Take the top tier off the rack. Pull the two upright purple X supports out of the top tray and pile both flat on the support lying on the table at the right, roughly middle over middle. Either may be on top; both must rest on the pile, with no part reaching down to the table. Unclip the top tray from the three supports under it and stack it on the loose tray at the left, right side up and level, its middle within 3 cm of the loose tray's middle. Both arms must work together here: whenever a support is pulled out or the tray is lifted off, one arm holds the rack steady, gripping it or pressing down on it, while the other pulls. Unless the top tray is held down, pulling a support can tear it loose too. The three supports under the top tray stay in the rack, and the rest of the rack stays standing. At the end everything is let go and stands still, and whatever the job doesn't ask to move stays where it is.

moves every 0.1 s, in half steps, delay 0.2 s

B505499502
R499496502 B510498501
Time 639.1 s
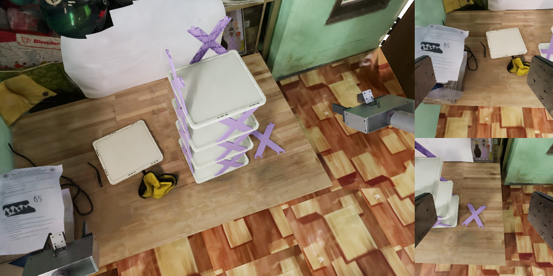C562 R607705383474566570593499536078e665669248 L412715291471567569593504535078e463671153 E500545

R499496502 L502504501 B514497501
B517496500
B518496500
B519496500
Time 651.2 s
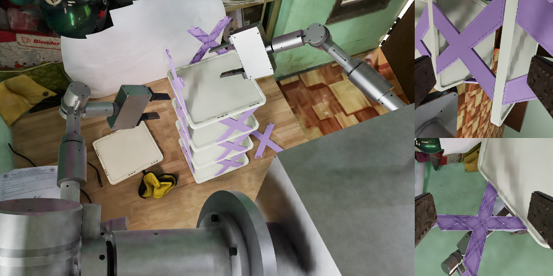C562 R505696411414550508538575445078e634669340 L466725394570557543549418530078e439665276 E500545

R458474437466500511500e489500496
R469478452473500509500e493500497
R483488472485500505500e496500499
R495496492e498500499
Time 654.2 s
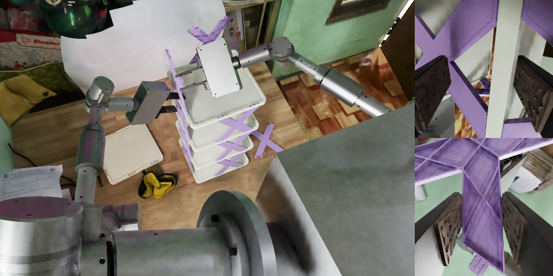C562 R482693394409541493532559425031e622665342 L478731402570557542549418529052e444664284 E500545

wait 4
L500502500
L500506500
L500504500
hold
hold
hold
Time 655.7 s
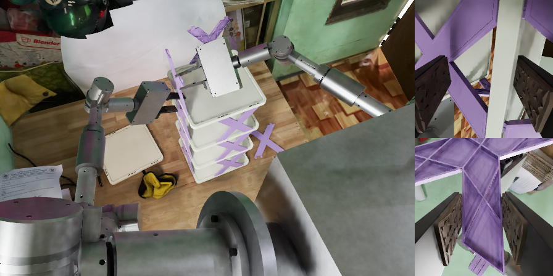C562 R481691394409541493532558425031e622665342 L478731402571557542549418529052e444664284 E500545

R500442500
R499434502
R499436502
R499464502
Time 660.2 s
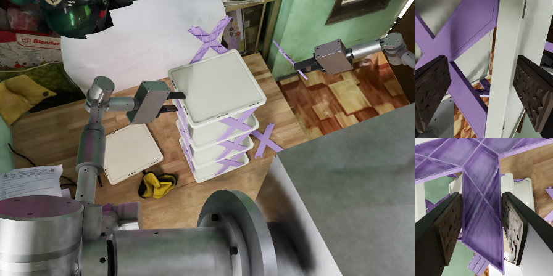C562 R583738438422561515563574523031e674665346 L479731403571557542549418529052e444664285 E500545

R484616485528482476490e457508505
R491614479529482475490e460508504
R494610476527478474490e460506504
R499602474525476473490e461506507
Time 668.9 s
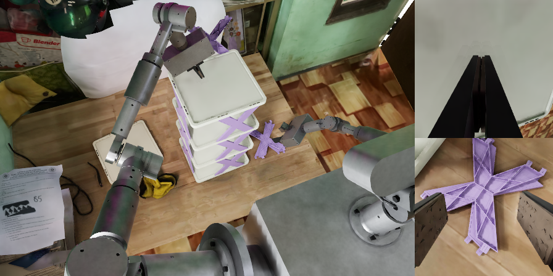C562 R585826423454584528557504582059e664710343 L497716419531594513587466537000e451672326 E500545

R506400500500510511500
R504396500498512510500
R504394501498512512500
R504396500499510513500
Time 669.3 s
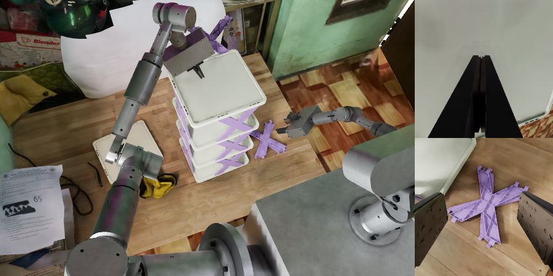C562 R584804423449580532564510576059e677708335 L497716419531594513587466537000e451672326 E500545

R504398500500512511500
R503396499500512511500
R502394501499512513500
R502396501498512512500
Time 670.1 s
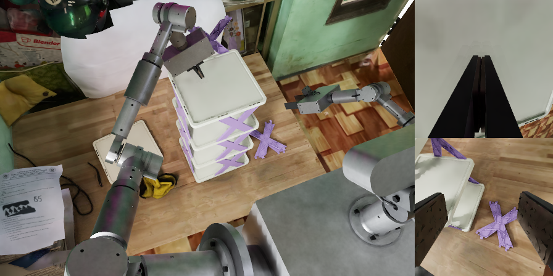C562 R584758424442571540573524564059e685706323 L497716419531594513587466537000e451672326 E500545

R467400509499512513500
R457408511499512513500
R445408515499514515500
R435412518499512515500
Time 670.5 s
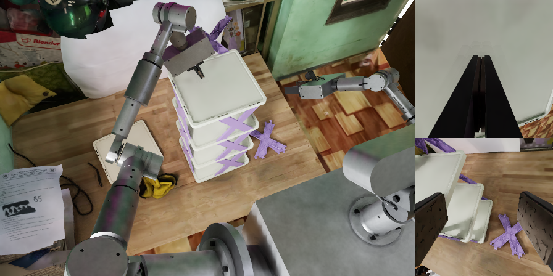C562 R578737426439565545576532556059e679708323 L498716420531594513587466537000e451672326 E500545

R428418520499512513500
R421428521499512513500
R415430521499512513500
R412434522499512513500
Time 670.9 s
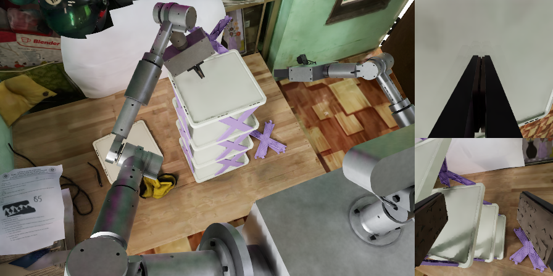C562 R563720430438560550578541548059e665711329 L498716420531594513587466537000e451672326 E500545

R412436524499510513500
R412438522499510513500
R410436521499512515500
R410438521499512513500
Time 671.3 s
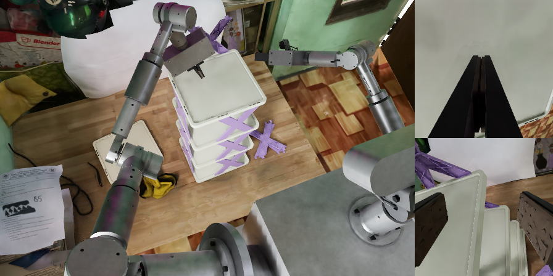C562 R545706435437554556578548540059e646712335 L498716420531594513587466537000e451672326 E500545

R412438522499510513500
R410436521499510513500
R412436522499512513500
R448460512502506507500
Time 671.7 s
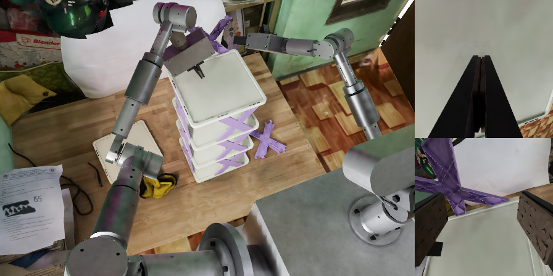C562 R526694440438550560576556533059e628709340 L498716420531594513587466537000e451672326 E500545

R485488501
hold
hold
hold
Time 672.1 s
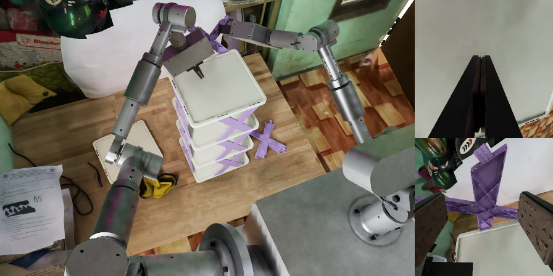C562 R519688441437547562574559531059e620706342 L497716419531594513587466537000e451672326 E500545

R492510516500500500492 L501520503
R485518528500500500492 L501538503503500499500
R490512522 L501530503
R489508517 L500524500
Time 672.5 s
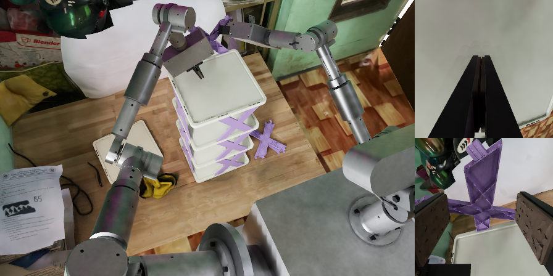C562 R518691444438547562575559531053e620706343 L497719420531594514587466536000e451673326 E500545

R487512517 L500522500
R488512515 L500520500
R493506508 L500512500
R493504506 L500506500
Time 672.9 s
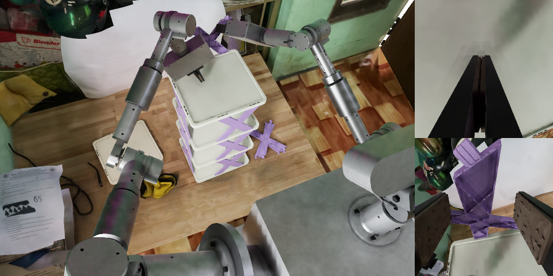C562 R515693447438547562575559531053e619705345 L497723420532594514586465536000e451675325 E500545

R491506507 L500506500
R493506508 L500508500
R493504506 L500508500
R493504506 L500506500
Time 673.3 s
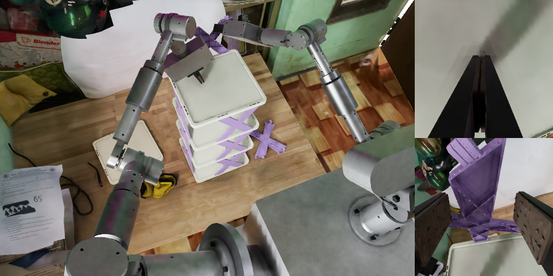C562 R514694449437547562575559531053e618704346 L497724420532594514586465536000e452675324 E500545

R493504506 L500506500
R496504505 L500506500
R499502504500502500460
R499500502500500500460
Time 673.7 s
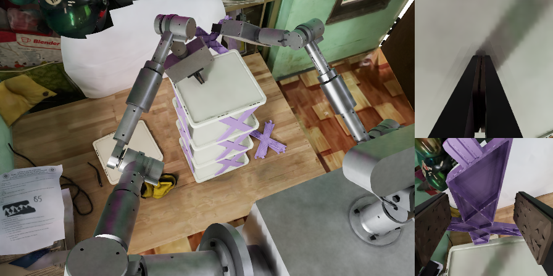C562 R513695450437547562575559531053e617704347 L497725421532594514586465536000e452675324 E500545

R498500499500500500466
R500502500500500500470
R500502500500500500470
R500500500500500500470
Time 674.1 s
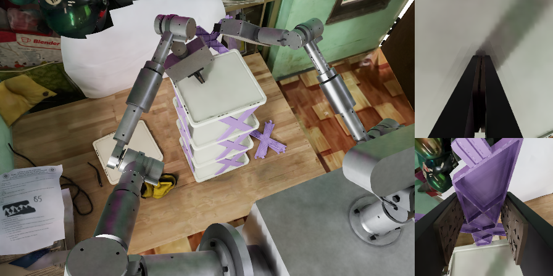C562 R512694450437547562575559530031e617704347 L498725421532594515586465536000e452675324 E500545

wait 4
R500492500
R500484500
R500484500
R500482500
R500460500
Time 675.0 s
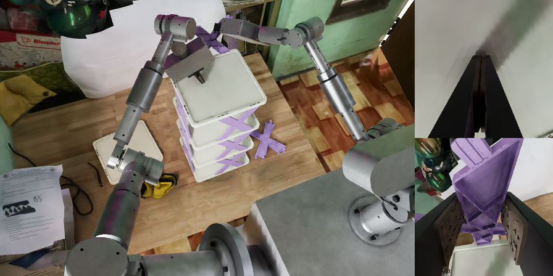C562 R512694450438548562575559530031e616703348 L498725421532593515586465536000e452675324 E500545

R499438502
R497436501
R498434499
R500464500
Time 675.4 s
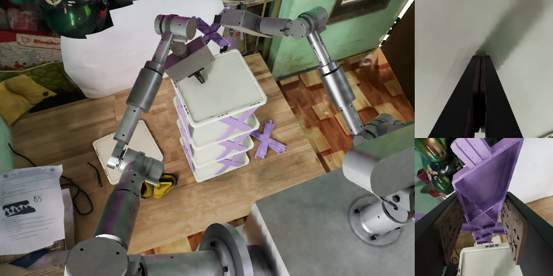C562 R512683450438547562575558531031e613701351 L498725421532594515586465536000e452675324 E500545

R500488500
hold
hold
hold
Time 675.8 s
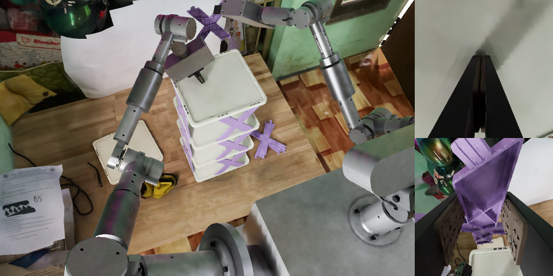C562 R512677450437547562575559531031e611699354 L498725421532594515586465536000e452675324 E500545

R502502501e501500503
R509504504495504502490e504500506
R521506508489508506490e510502508
R532506510483510511490e517504513
R543508512478512513490e524504516
R551508513475516516490e528506517
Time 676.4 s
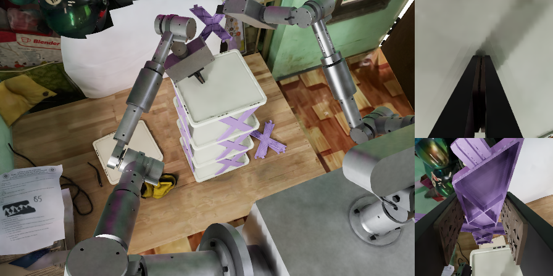C562 R516678452438549562573564522031e614699355 L498725421532594515586465536000e452675324 E500545

R558510511472520517490e534506517
R567510511469522518490e540508520
R569510509469522520490e543506521
R574508507466524521490e547506522
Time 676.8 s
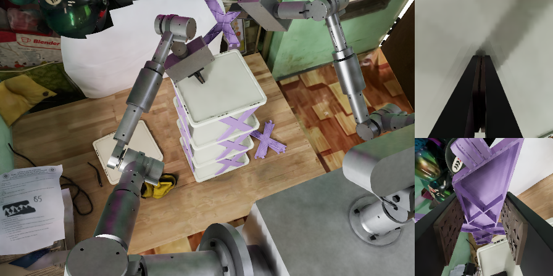C562 R528680454440554559565576497031e620700359 L498725421532594515586465536000e452675324 E500545

R576508503464526522490e549504523
R580506499464528522490e553504523
R579506494464528521490e554502521
R581504490463530518490e556500522
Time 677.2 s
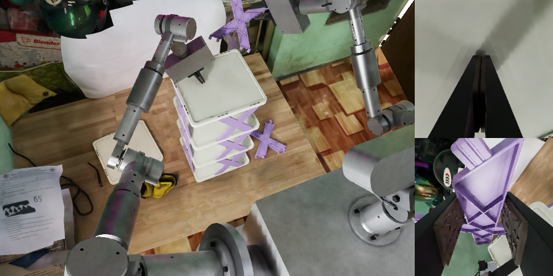C562 R544681455442559555548580464031e630701364 L498725421532594515586465536000e452675324 E500545

R579504485463530518490e555498519
R580502481466530517490e558498516
R580504477466530515490e561496515
R572504474469528514490e557496513
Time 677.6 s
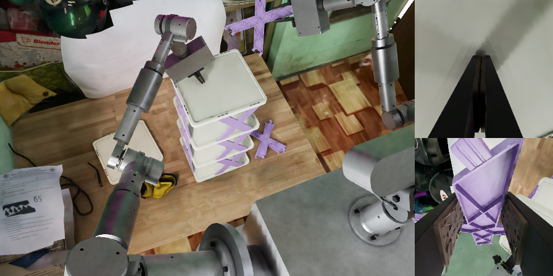C562 R561682451445566551524571434031e642700368 L498725421532594515586465536000e452675324 E500545

R570502473470528512490e555494513
R566502472470528510490e553492512
R563500471473526509490e550492509
R556502472478524507490e545492506
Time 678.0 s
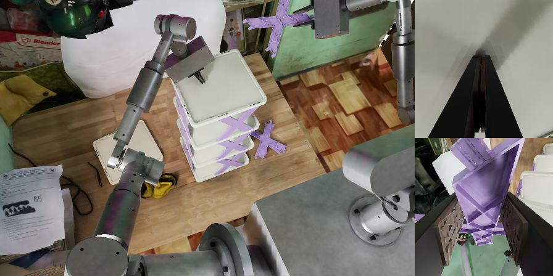C562 R576682446449573546501554416031e653699370 L498725421532594515586465536000e452675324 E500545

R551502473481522505490e543492506
R544502474481520504490e536492505
R538502478484516502490e530492505
R531502482489512502490e525494503
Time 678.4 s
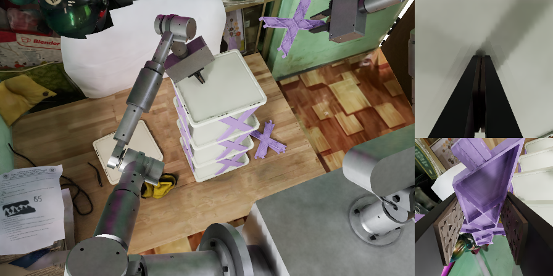C562 R587682440453577542484540410031e662697372 L498725421532594515586465536000e452675324 E500545

R523502485493510502490e519496501
R512502492496506500490e510498502
R505502498e504498501
hold
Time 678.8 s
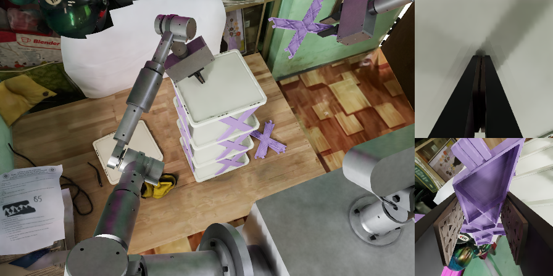C562 R592683437455579541477534409031e666696372 L498725421532594515586465536000e452675324 E500545

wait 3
R497502503e500500500
R489510511499496504490e497504497
R481522523495494507490e495508492
R470536533494492510490e489510489
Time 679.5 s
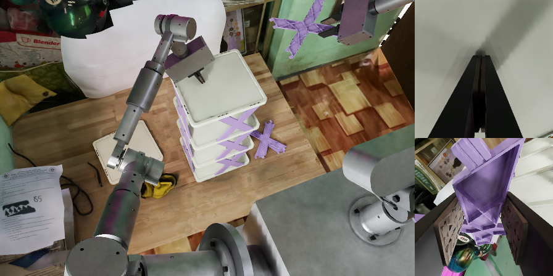C562 R591683438454579540477533408031e666696372 L498725421532594515586465536000e452675324 E500545

R464548544492490514490e487514484
R459562551489492517490e484516481
R457576556490492520490e482516480
R457592561491494522490e480518475
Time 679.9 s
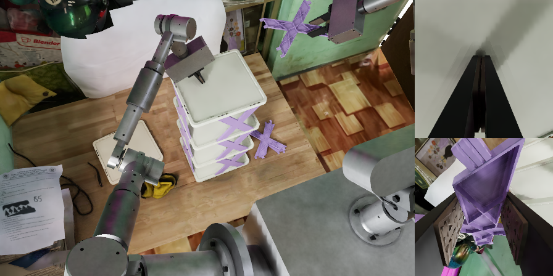C562 R584693447444576532480526405031e663699369 L498725421532594515586465536000e452675324 E500545

R460610560489498524490e477520472
R463628557490502522490e475520471
R469648552490506520490e475520469
R478668541490510520490e474520467
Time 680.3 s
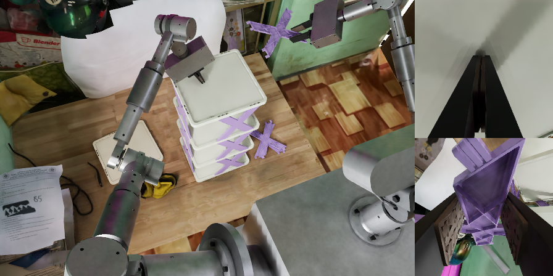C562 R575715460432568527479517404031e659702364 L498725421532594515586465536000e452675324 E500545

R486680525491514513490e475518465
R495700507488518508490e475518465
R503708486490520505490e473516464
R514714463487520499490e473514464
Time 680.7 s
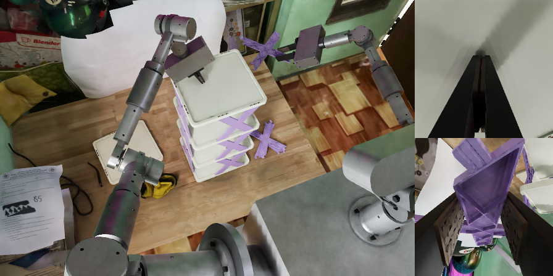C562 R572754467428562529469508405031e653706357 L498725421532594515586465536000e452675324 E500545

R521714440487520495490e474512467
R526702422487518489490e478510468
R529696402486516486490e479510471
R532670394487512484490e480508473
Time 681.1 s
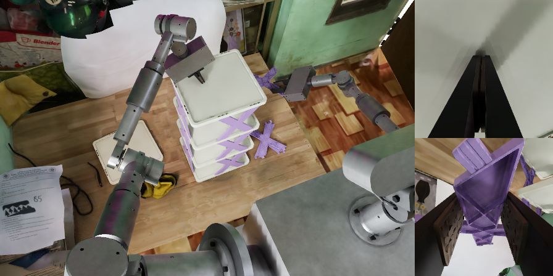C562 R577799455435568534456502410031e648708350 L498725421532594515586465536000e452675324 E500545

R532652388485510483490e481506476
R528626393489506485490e484506479
R525598407491504486490e488504480
R519568428491504490490e492504486
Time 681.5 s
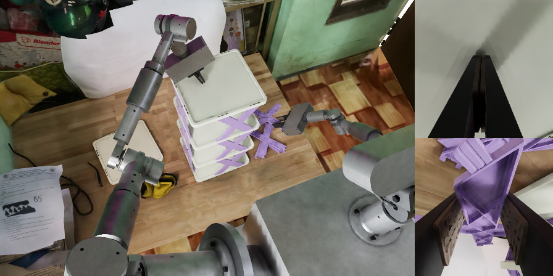C562 R584831433446578532450500413031e645710345 L498725421532594515586465536000e452675324 E500545

R511538459496502494490e497502492
R504514484e499502497
R499502497
hold
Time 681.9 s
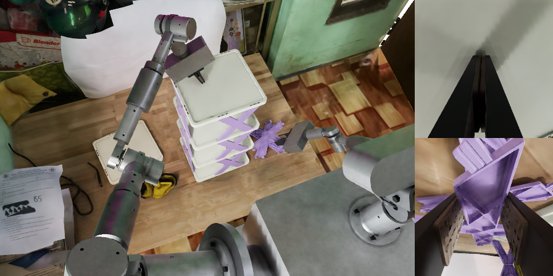C562 R587841422451582529448499414031e643710343 L498725421532594515586465536000e452675324 E500545

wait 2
R499516502500498500490
R499530504500496500490
R493526508499496502490
R493522512
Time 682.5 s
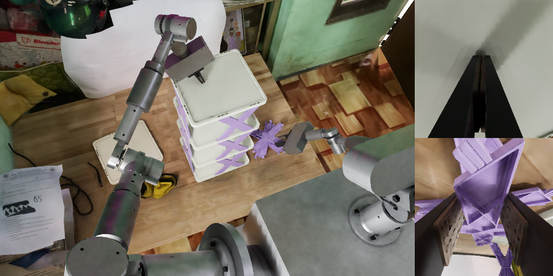C562 R587845421450582528451500413031e642709348 L498725421532594515586465536000e452676324 E500545

R493516512
R500518504
R503514499
R500510500
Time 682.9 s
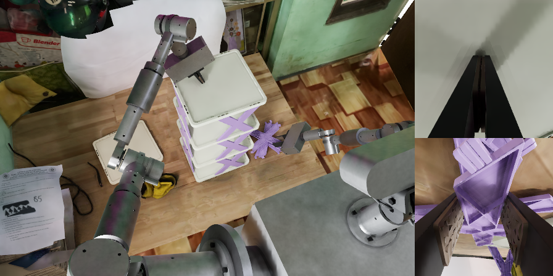C562 R585848424449582528451499413031e639707358 L498725421532594515586465536000e452677325 E500545

R499504502500500500514
R499502502500500500512
R500502500500500500507
hold
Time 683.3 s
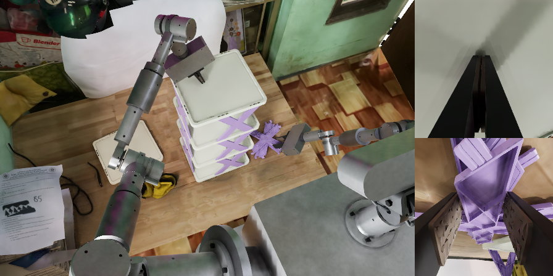C562 R586849424450582528451500413045e639708360 L498725421532594515586465536000e451678325 E500545

hold
hold
hold
R501494498 L501492498
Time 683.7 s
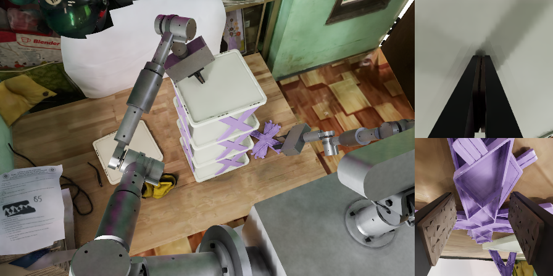C562 R586850423450582528451499413044e639708358 L498725421532594515586465536000e451678325 E500545

R500484500 L500484500500502500500
R504466491 L473470481500502500528
R502448490 L449458461500502500528
R501442492515488499500 L438452455500500500515
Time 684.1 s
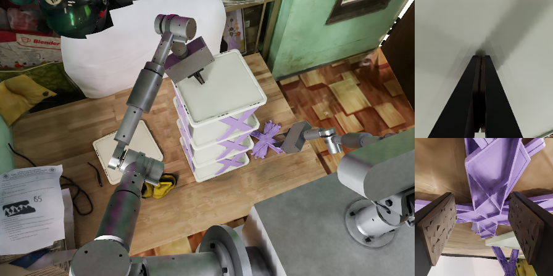C562 R586845425449582528449499414044e642712348 L496722419532594514587465535014e449678324 E500545

R502442494527482502500 L438454455
R499442491529482503500 L440454456
R499438497531482503500 L440454456
R500440496530482505500 L440454456
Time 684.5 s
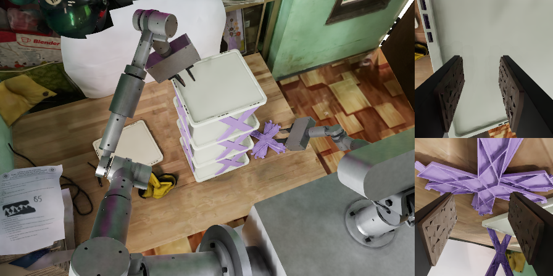C562 R587831425446576536459514410044e648716330 L484711409532594514587466534029e441681321 E500545

R500440496530482505500 L438454455
R499466497518490503500 L463474473
R500494496 L490494494
hold
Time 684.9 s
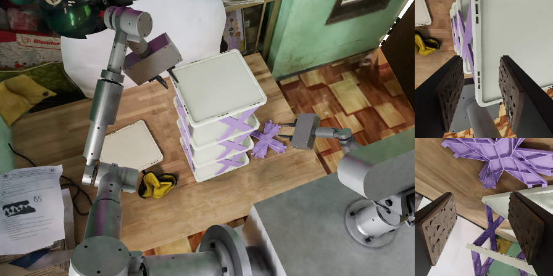C562 R587820425440567543470531410044e651716320 L472703401531594514587466535029e435682318 E500545

hold
hold
R499478502512492502500
R499454502526484504500
R500448500528484504500
